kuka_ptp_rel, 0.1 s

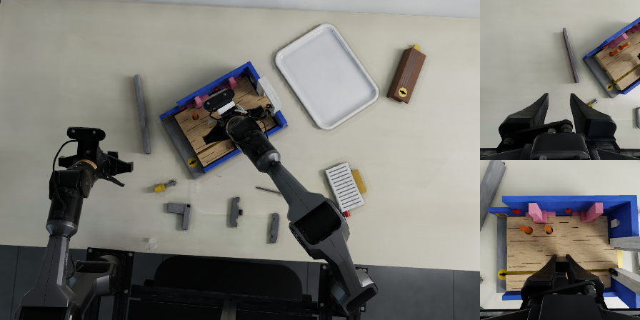R joints 39 127 -97 -2 44 8, 404 22 66, 32 20 -93, 55 -84 1, 18. L joints 3 73 -46 -4 47 6, 278 306 158, 40 -1 -92, -1 -100 1, 41. Camera 127 -26 1315, 14 1 -99, 7 -100 0

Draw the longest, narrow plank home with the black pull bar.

R: PTP_REL {A1 -0.07, A2 0.10, A3 -0.19, A4 0.20, A5 0.19, A6 -0.19}
R: GRIP(0.0)
L: GRIP(41.2)
